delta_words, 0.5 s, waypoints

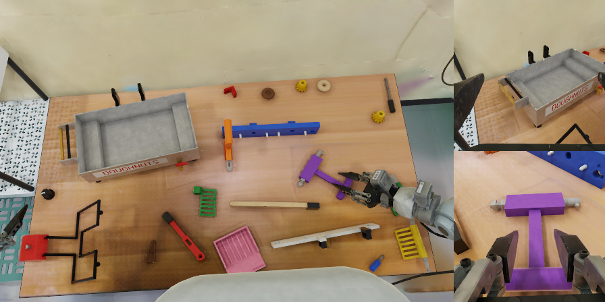R 314 925 294, -72 51 47, 55 0 83, 37. L -429 647 173, 33 24 91, 94 2 -34, 101. Camera 965, 0 92 38, 100 0 0

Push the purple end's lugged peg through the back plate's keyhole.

R left 37 down 27 away 24 tipaway 0 open 1
